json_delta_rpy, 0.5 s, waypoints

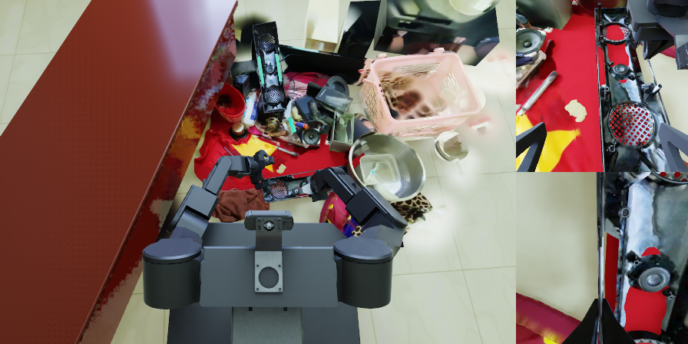R 343 -215 48, -2 7 -100, 98 19 0, 3. L 413 -41 139, 10 -77 -63, -99 -13 0, 99. Camera -29 22 1368, 34 -1 -94, -1 -100 0

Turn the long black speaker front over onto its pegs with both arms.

{"right": {"position": {"x": 33.4, "y": 15.0, "z": 3.4}, "rotation": {"roll": 5.6, "pitch": 0.9, "yaw": -2.6}, "grip": 0.00}, "left": {"position": {"x": 0.0, "y": 0.0, "z": 0.1}, "rotation": {"roll": 0.0, "pitch": 0.0, "yaw": 0.1}}}
